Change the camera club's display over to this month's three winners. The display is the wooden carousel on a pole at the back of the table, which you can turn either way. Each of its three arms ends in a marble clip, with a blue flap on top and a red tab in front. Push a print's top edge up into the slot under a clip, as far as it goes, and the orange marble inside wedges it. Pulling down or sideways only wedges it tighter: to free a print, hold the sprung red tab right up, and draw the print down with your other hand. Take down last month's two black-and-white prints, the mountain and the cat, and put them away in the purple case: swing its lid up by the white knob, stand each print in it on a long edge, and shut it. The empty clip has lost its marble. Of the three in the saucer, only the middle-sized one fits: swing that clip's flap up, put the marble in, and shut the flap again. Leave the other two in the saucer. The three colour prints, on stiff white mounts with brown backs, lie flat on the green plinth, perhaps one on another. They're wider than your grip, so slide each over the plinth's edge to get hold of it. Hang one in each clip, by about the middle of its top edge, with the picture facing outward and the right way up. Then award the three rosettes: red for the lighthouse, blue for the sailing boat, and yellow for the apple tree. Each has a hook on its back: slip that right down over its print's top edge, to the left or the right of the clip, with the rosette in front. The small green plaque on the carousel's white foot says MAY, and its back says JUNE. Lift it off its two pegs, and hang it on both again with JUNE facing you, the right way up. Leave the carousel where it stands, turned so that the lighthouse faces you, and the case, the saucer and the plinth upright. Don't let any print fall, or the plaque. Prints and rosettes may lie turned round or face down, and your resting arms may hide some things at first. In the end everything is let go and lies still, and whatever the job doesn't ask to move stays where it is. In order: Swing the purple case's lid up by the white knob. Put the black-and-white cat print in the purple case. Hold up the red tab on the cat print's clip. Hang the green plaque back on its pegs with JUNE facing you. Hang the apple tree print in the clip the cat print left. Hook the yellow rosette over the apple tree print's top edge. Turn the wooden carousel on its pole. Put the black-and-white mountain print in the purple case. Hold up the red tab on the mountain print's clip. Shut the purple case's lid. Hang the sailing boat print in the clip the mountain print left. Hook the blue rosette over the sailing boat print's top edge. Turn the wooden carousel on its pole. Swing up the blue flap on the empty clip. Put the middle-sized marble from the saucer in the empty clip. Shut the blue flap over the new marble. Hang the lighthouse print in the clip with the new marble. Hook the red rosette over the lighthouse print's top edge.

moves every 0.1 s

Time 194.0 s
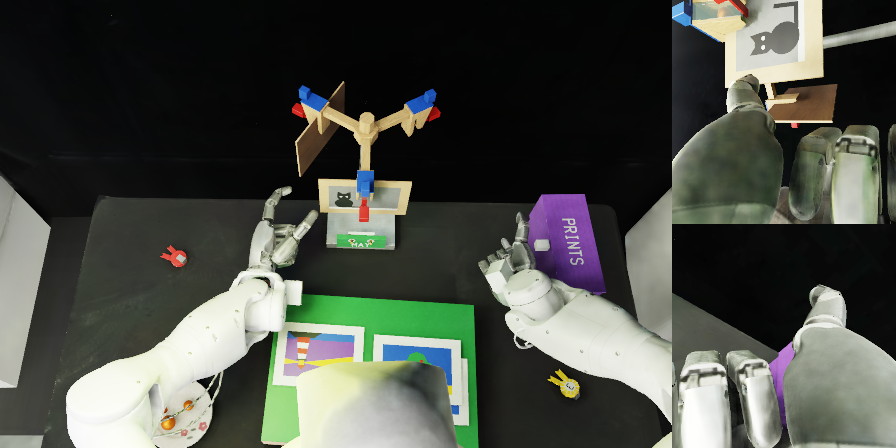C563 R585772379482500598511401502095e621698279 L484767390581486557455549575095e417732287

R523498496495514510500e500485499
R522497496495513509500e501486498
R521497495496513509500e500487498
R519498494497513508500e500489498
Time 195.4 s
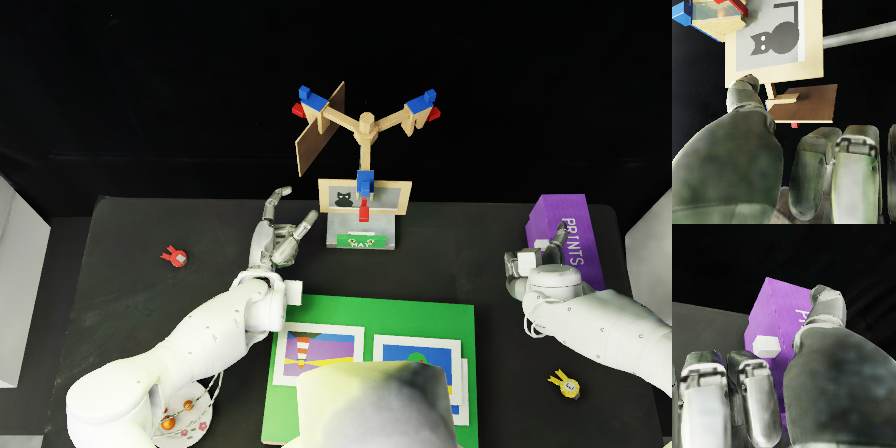C563 R599771375513509599532405504095e621689277 L484767390581486557455549575095e417732287

R508491500502499502500
R510490500
R506494499
R500493499501499501500
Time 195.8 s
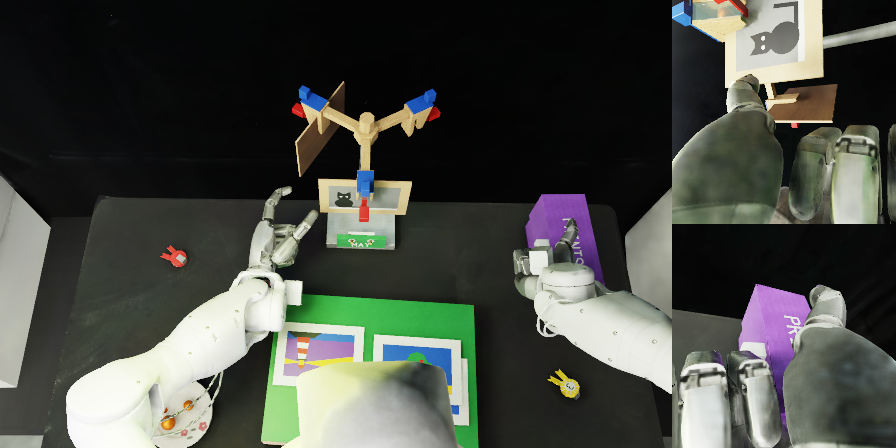C563 R602767374512508599534406503095e623688274 L484767390581486557455549575095e417732287

R499488500501499502500
R499486500e501490496
R499487499501500502500e500490497
R499486500
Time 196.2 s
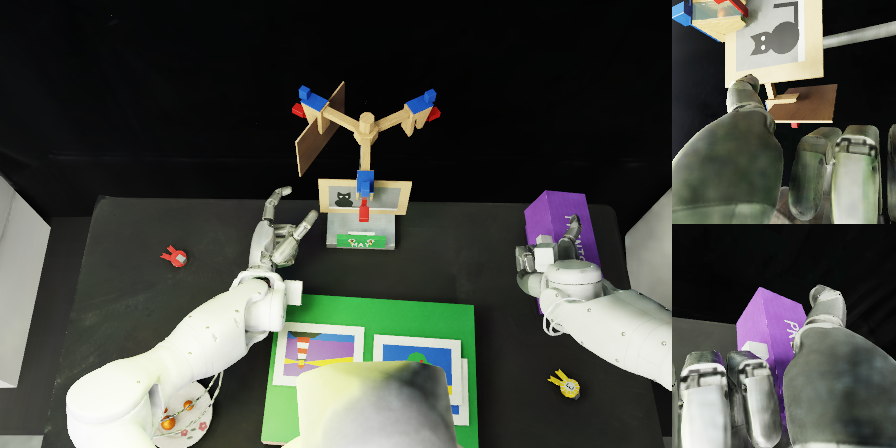C563 R601762374511507599536407502095e624685271 L484767390581486557455549575095e417732287

R501486500501500501500
R502486500501500501500
R502486500501500501500
R503486500501499501500
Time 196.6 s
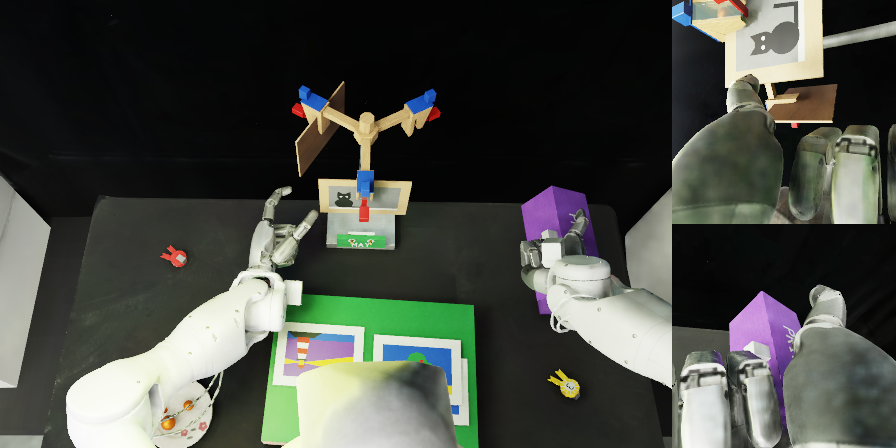C563 R602756374511506599538407501095e625683268 L484767390581486557455549575095e417732287

R504486500
R505487500500500501500
R505487500
R505487500e501493494
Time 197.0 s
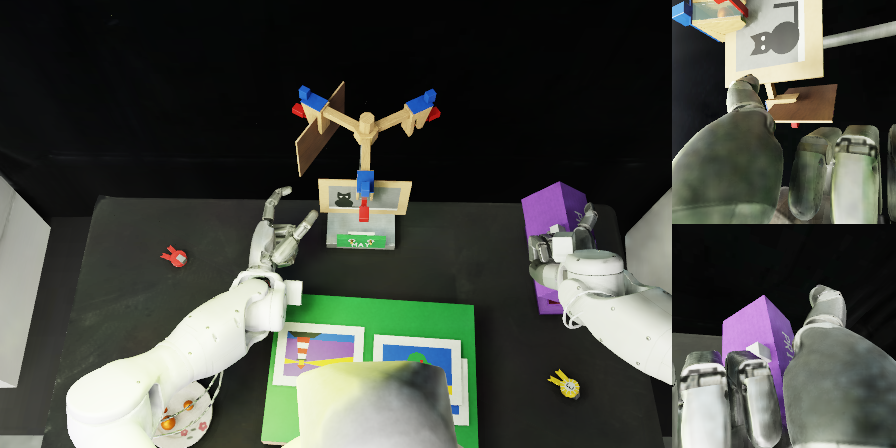C563 R604750374510506599539408501095e627682264 L484767390581486557455549575095e417732287

R506488500500500501500e501493494
R507488501
R508488500
R508488500501499500500
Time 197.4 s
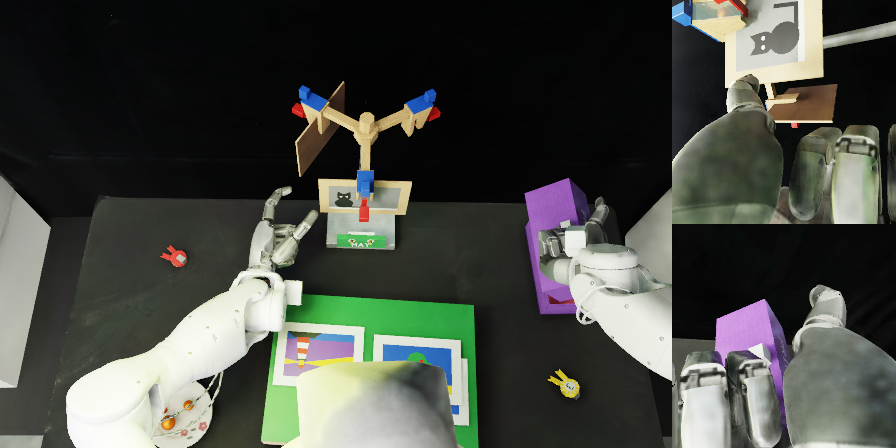C563 R607745374509506599540408502095e628680262 L484767390581486557455549575095e417732287

R509489500
R510489501
R510490501
R510491500499500499500
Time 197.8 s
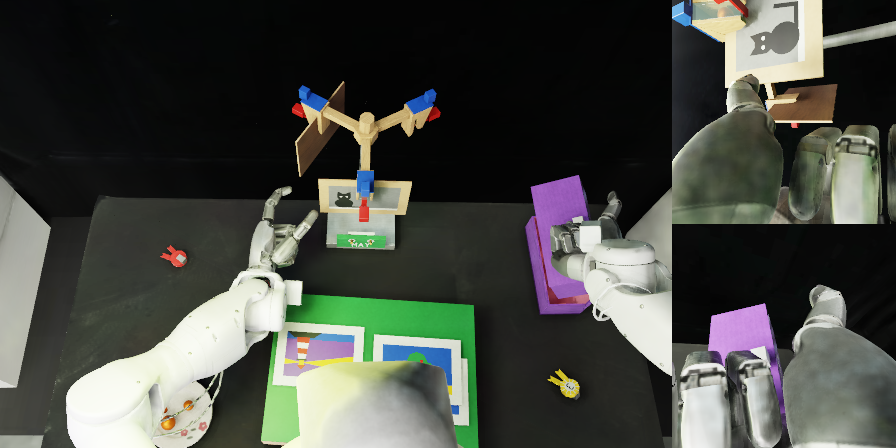C563 R610741374509505599540408501095e629680259 L484767390581486557455549575095e417732287

R511491500
R512491500
R512492500
R512494501499499499500
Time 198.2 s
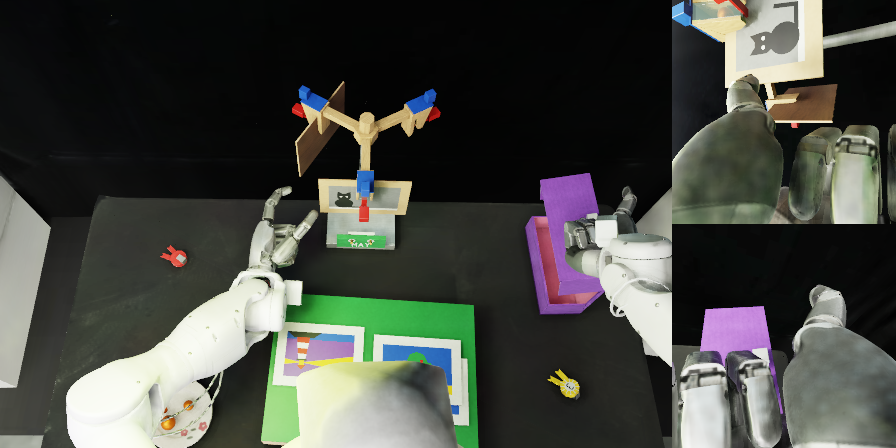C563 R615737374508506599539408503095e630680256 L484767390581486557455549575095e417732287

R513494501
R513494500500500499500
R512495500499500498500
R513496501
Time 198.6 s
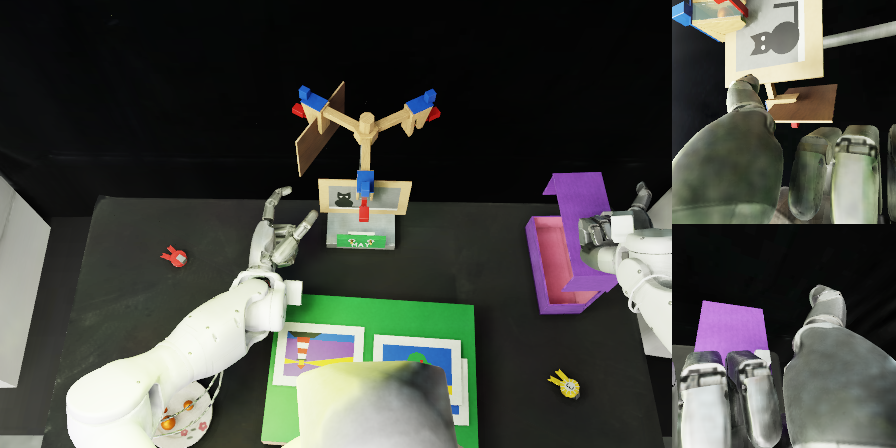C563 R621735374507508599537407504095e630680255 L484767390581486557455549575095e417732287

R513497501499500499500
R514497501499500498500
R513498500
R512499500499500498500
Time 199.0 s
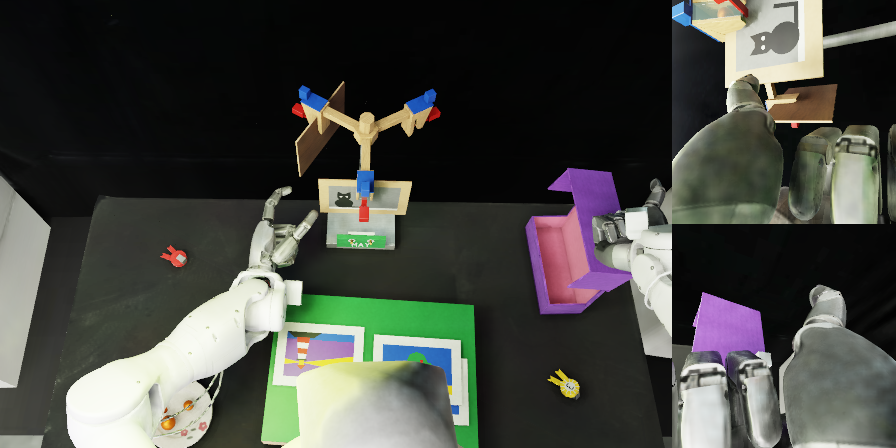C563 R626733375507509599535407505095e630680254 L484767390581486557455549575095e417732287

R514500501498499498500
R513501501
R512501501499500498500
R511502501499500497500
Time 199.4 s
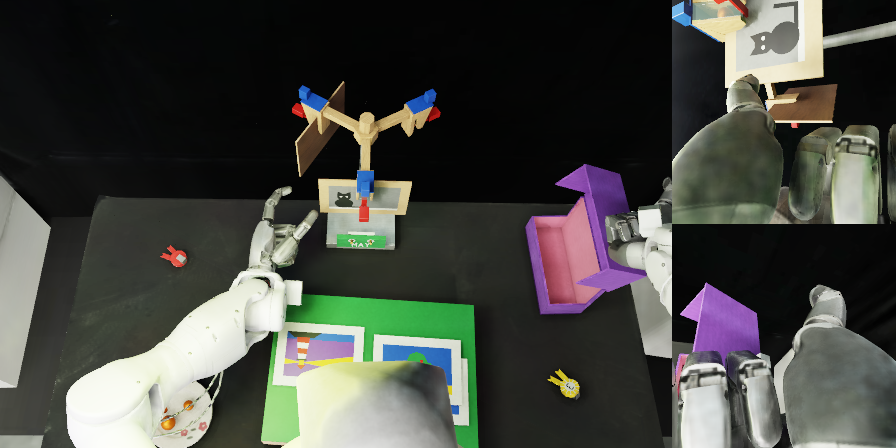C563 R632734375507510599533406507095e630680254 L484767390581486557455549575095e417732287

R509503501498500498500
R508503500
R508502500499499499500
R508502500499499498500
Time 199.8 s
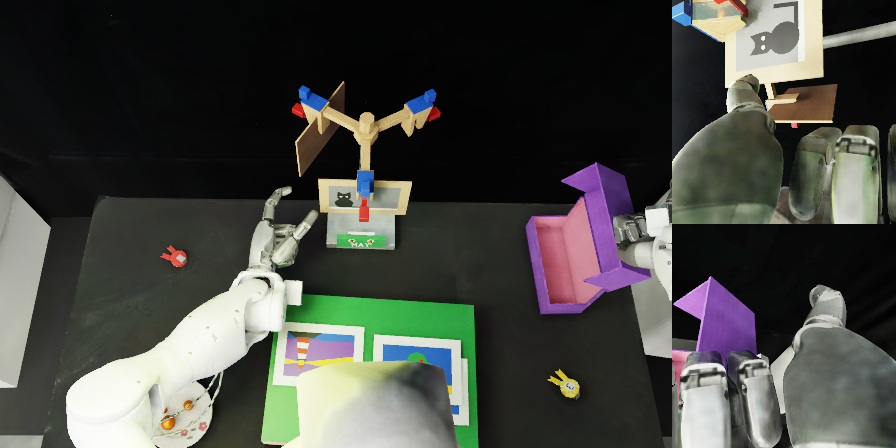C563 R635735375506512599531405509095e630679255 L484767390581486557455549575095e417732287

R506502501
R504502501
R504502500499500499500
R504502500
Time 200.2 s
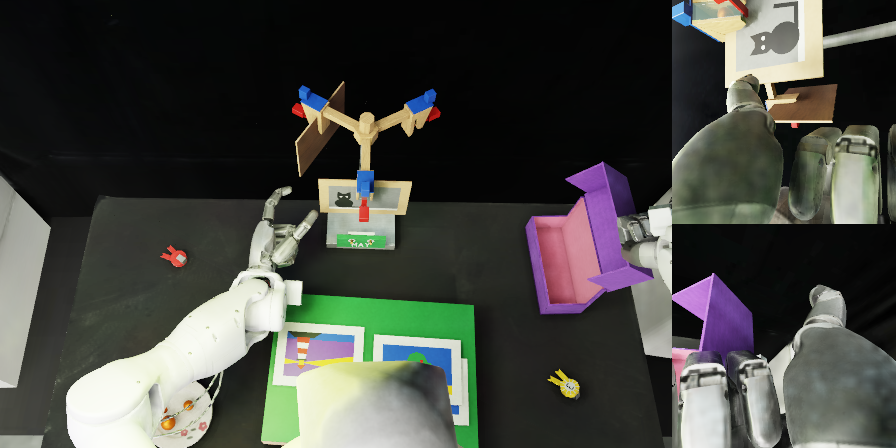C563 R637736376506513599530405510095e630679256 L484767390581486557455549575095e417732287

R504502501
R504502501499500499500
R503502500
R503502500
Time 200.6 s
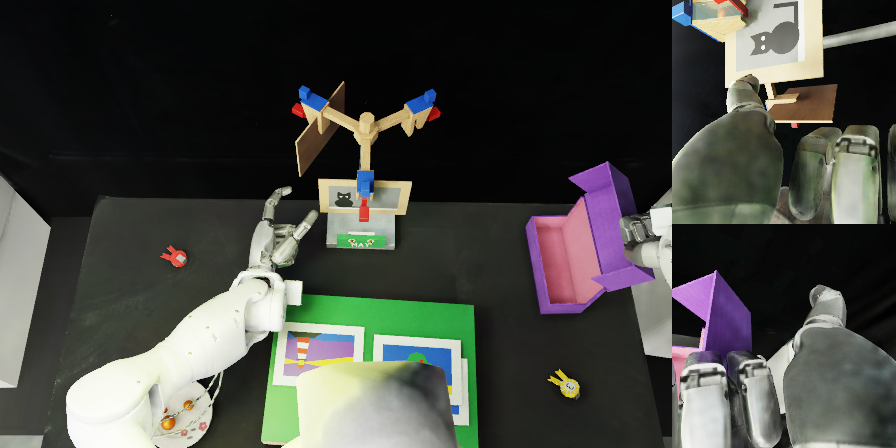C563 R639736376507514599529405511095e629679257 L484767390581486557455549575095e417732287

R503502500499500499500
R503502500
R503502500
R503502501
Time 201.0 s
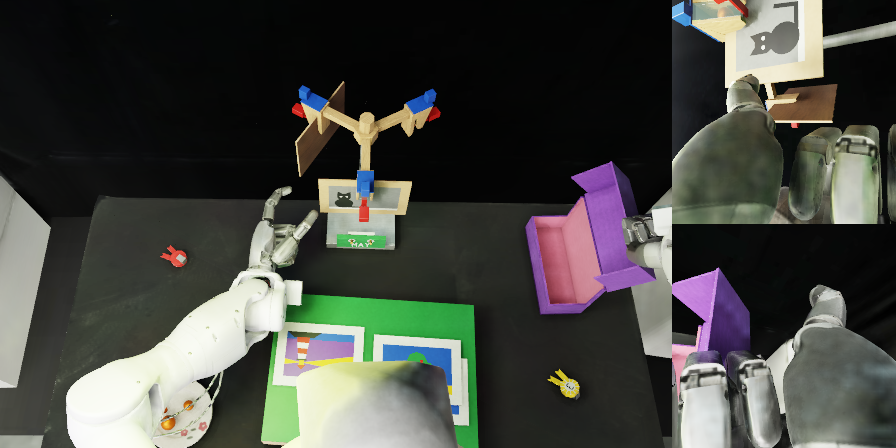C563 R640737376507515599528405512095e629679257 L484767390581486557455549575095e417732287

R502501501499499499500
R502501500
R503502500
R503502501499500499500
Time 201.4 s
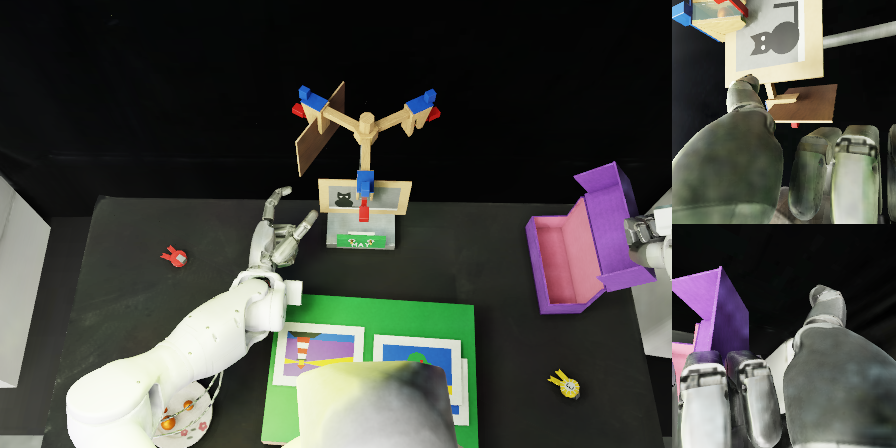C563 R641738376506516599527405513095e629679258 L484767390581486557455549575095e417732287

R502501501e497494504
hold
hold
hold
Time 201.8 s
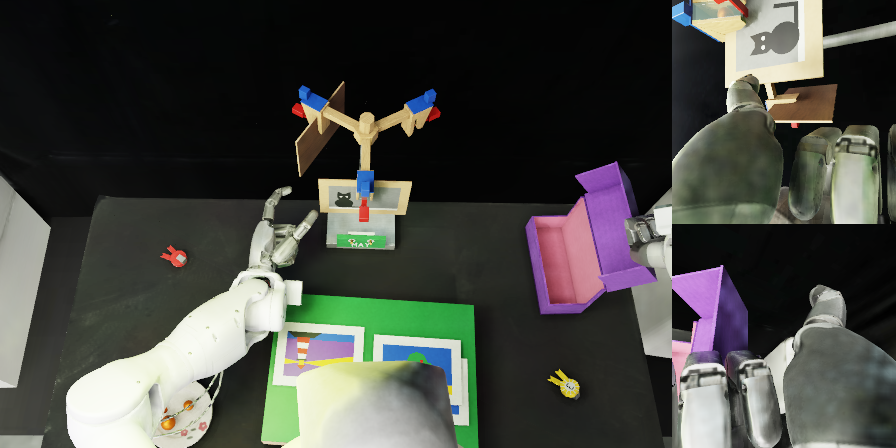C563 R641738376506516598527405514095e628677258 L484767390581486557455549575095e417732287

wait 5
R501488499e501499495
R502466496e504496487
R502463494e504496485
R501482497e502499493
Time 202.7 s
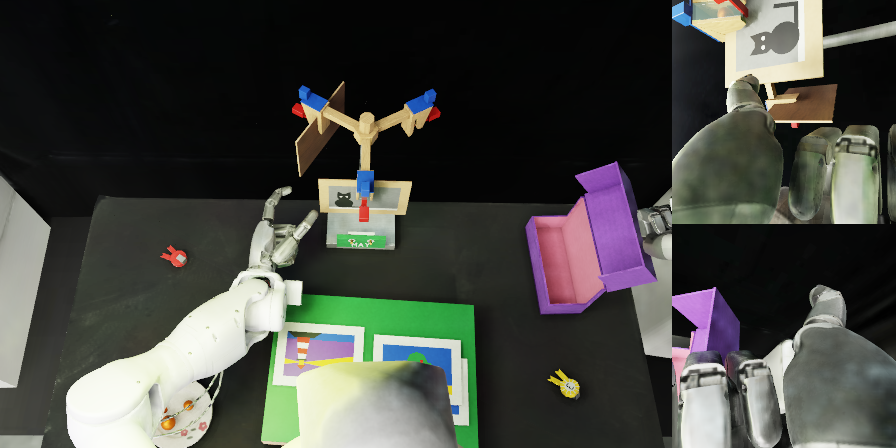C563 R642727375506516599527405514095e629676255 L484767390581486557455549575095e417732287

R501498499
hold
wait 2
R500500501e500500501
R501498503501499497500e499500502
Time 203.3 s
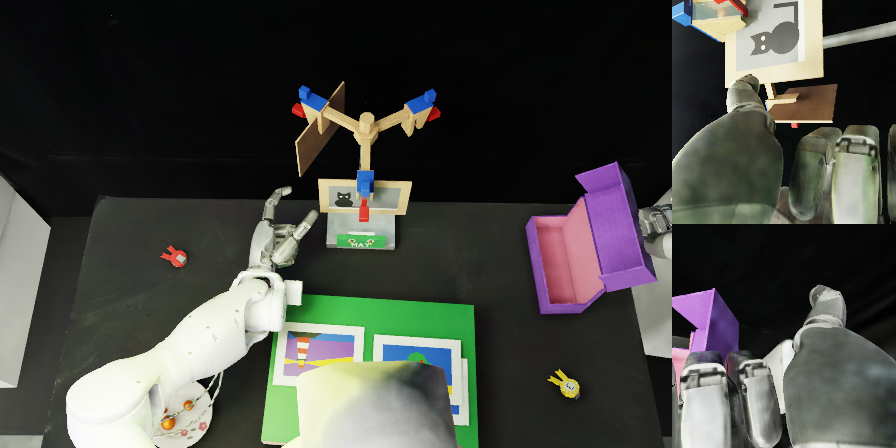C563 R642727375506516599526404514095e629676255 L484767390581486557455549575095e417732287

R502496506502498494500e499500504
R502494510503497491500e498500506
R501491514504496488500e497500508
R500489517504496486500e497501510
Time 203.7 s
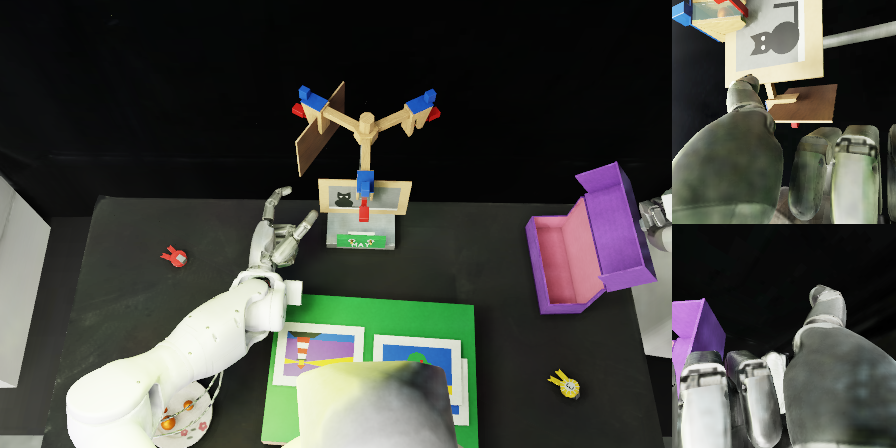C563 R643724379503511599513401511095e628676257 L484767390581486557455549575095e417732287

R498487519505495484500e496501511
R494486521507493482500e496502512
R490485524508491481500e495503514
R486484526508490480500e494504516
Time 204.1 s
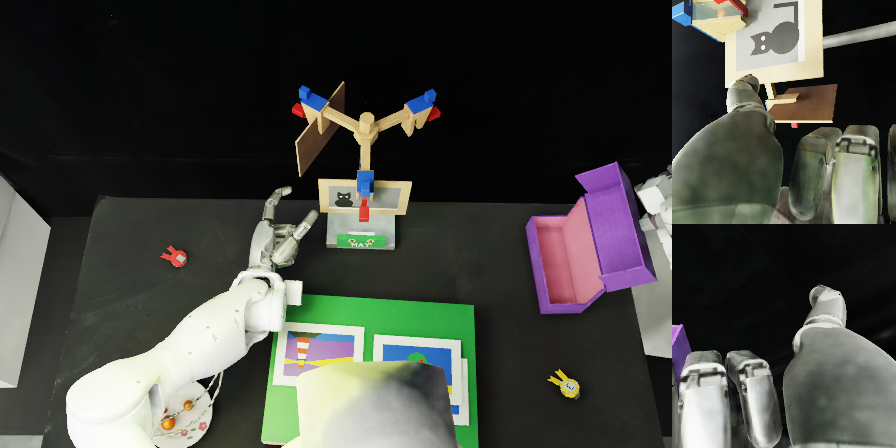C563 R640717390493500600482402499095e626678263 L484767390581486557455549575095e417732287

R480484527508490479500e494506517
R473485528509488479500e493508518
R467487527510487479500e493509518
R462490526511486480500e492511518
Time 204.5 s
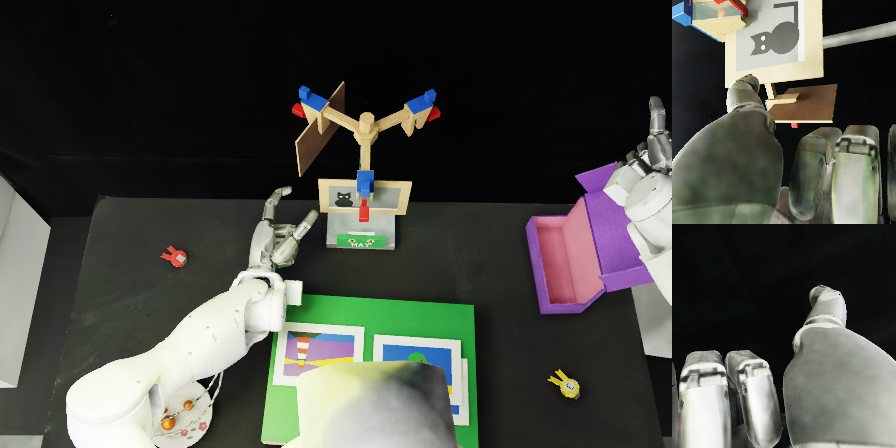C563 R628710402473491596453414479095e623682271 L484767390581486557455549575095e417732287

R456493524511484480500e491513519
R451496521510484480500e491515518
R448500517510483482500e491517518
R445505513511482483500e490519517
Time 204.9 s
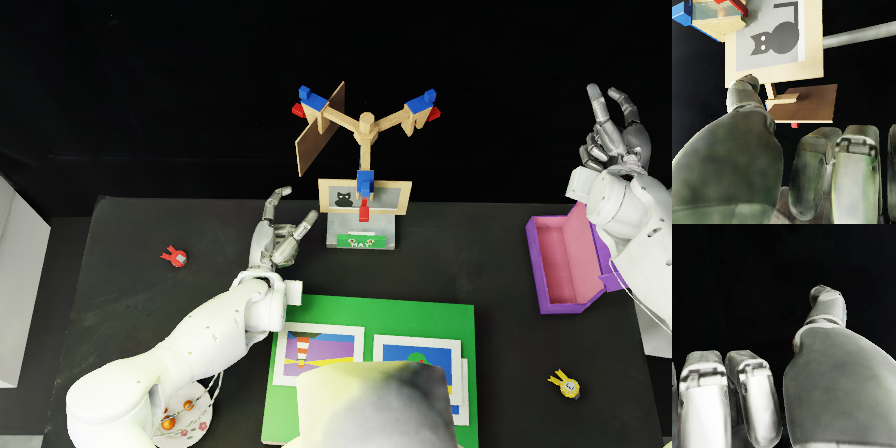C563 R607709410447488584439436452095e619688279 L484767390581486557455549575095e417732287

R443510509511482484500e490521516
R442515505510482485500e490523515
R443519500509482486500e490524513
R445522495508482487500e490525511
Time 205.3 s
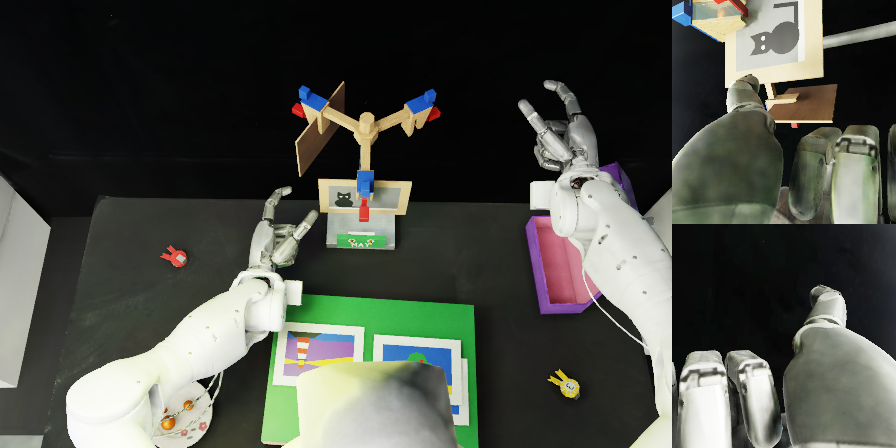C563 R582716412424492564444459428095e615698285 L484767390581486557455549575095e417732287

R448525492508483489500e490525509
R451528489507483490500e489526508
R454531485506484490500e490526506
R459532483505485492500e490525504
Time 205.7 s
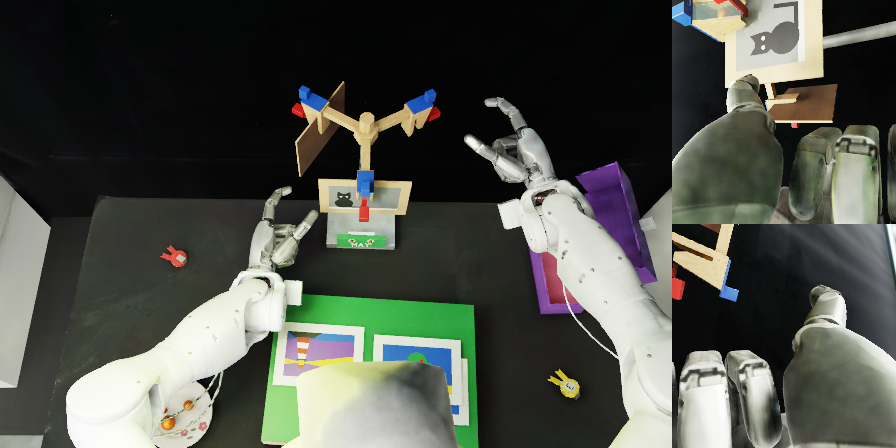C563 R561728406410500543459476412095e611709288 L484767390581486557455549575095e417732287

R463533482504486493500e490525503
R467534481504487493500e490524501
R471533480503488494500e491523500
R475531480502489495500e491521499
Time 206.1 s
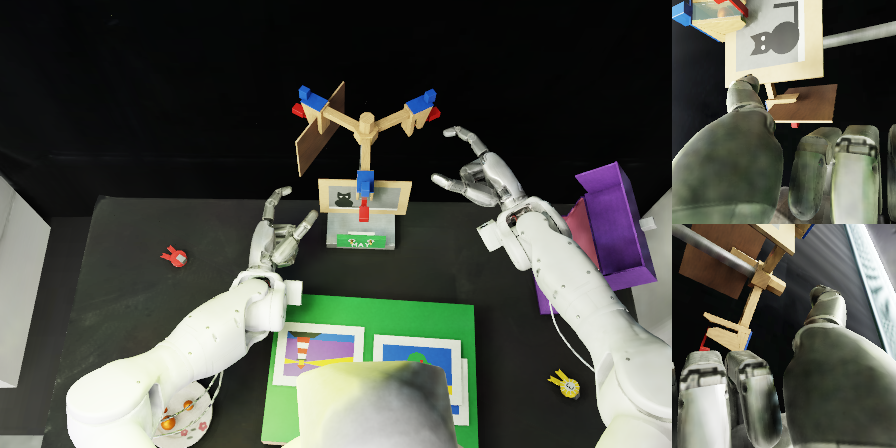C563 R548742398403508525474484405095e607720288 L484767390581486557455549575095e417732287

R478530481502490496500e492519498
R481527483501491496500e492517498
R485524484500492497500e494515497
R489520486500494498500e495512497
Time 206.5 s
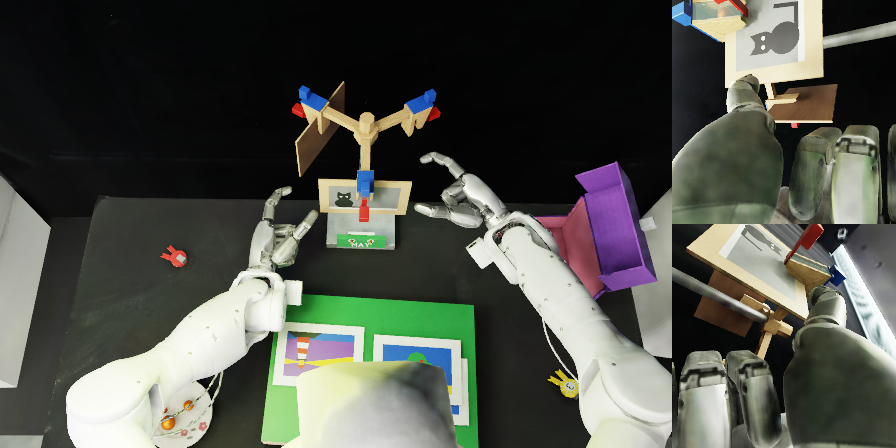C563 R540754391402514513486486402095e604727287 L484767390581486557455549575095e417732287

R491516489500496498500e496509497
R493511492500497498500e497507498
R496507495e498504499
R498503498e499501500
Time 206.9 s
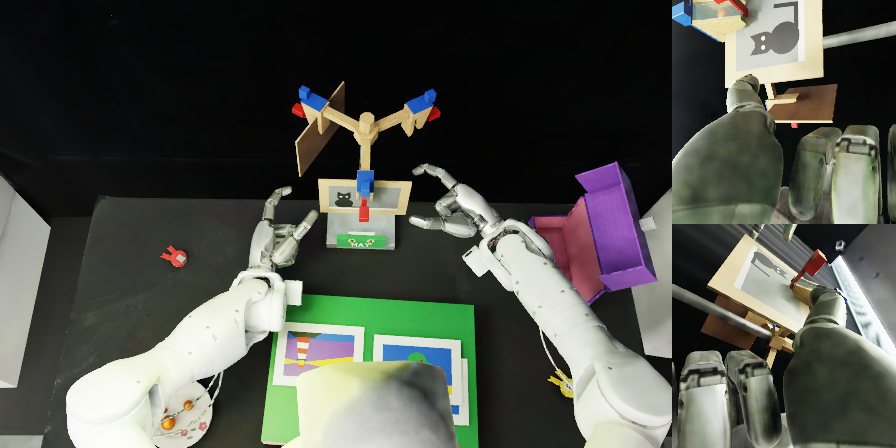C563 R538758388402516509489486402095e603729286 L484767390581486557455549575095e417732287

hold
hold
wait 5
R492498502e496500503
R477496505e489500508
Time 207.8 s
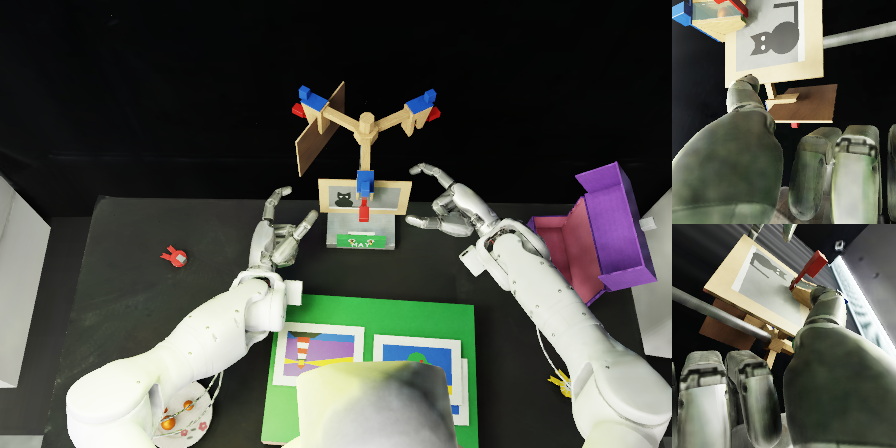C563 R535758389402516509489487402095e602729287 L484767390581486557455549575095e417732287

R474497505e487500509
R487499502e493500505
R498500501
hold
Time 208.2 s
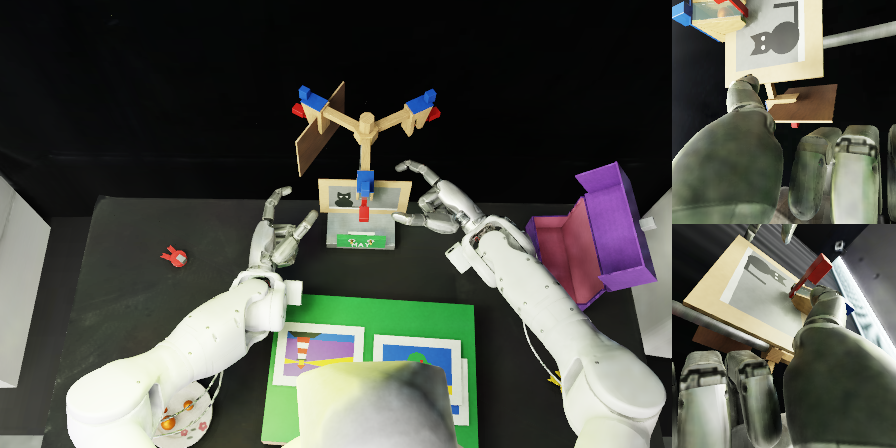C563 R530757390402516509489487401095e599729289 L484767390581486557455549575095e417732287

hold
hold
R501501500500499500460
R501501500500499500460
R500500500500499500460
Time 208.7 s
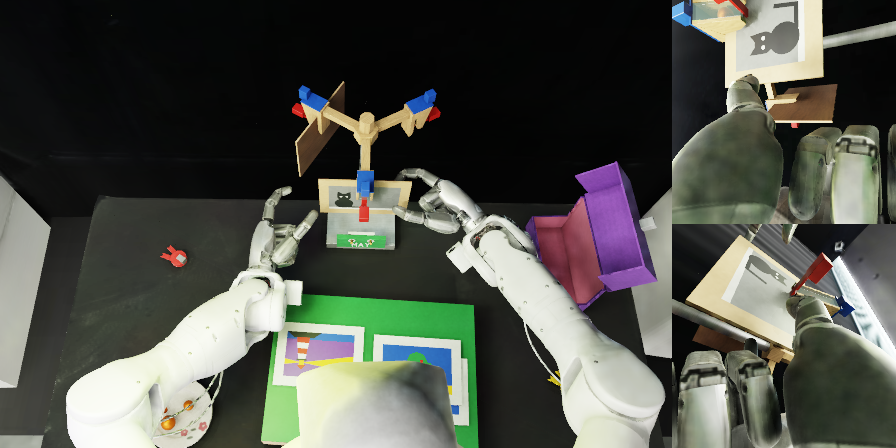C563 R530757390402516508490487401044e599729289 L484767390581486557455549575095e417732287

R500500500500500500460
R500500500500500500465
R502501500500500500486
hold
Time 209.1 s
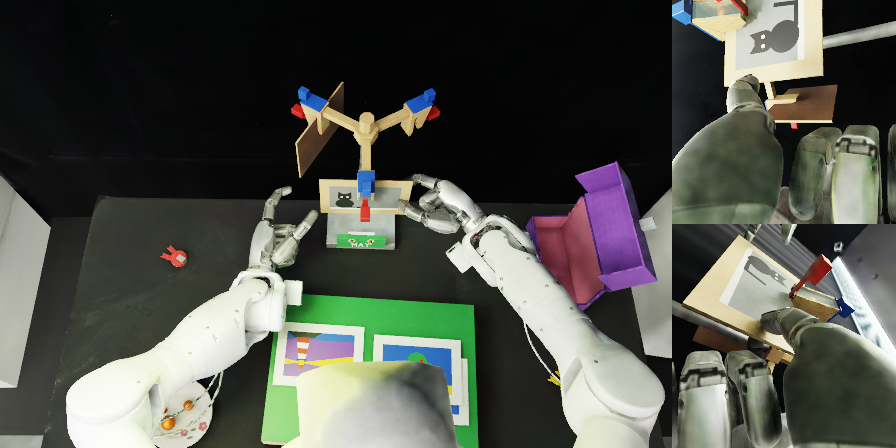C563 R530757390402515508490487401002e599729289 L484767390581486557455549575095e417732287

hold
hold
L505503489496504495500e495504493
L516503465488513483500e483510477
L521497447485519477500e476512466
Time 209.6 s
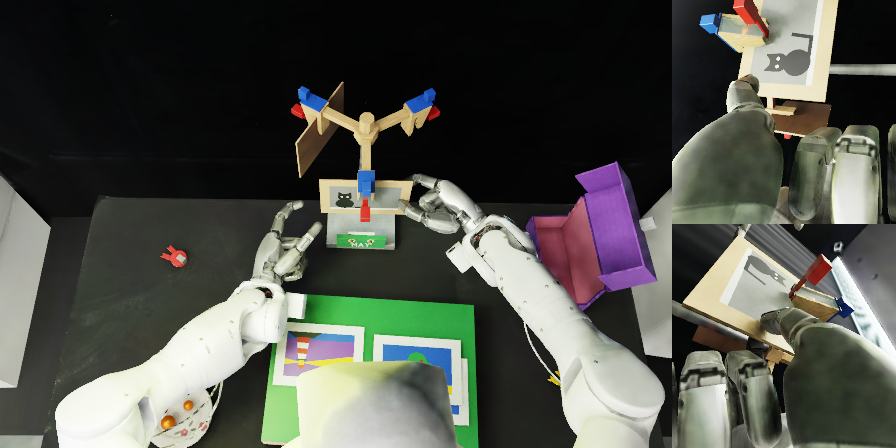C563 R530757390402515508490487401002e599729289 L490767379585478548475564573095e413734282

L515493456490516484500e481508471
L504496482496507494500e492502487
L500499497
hold
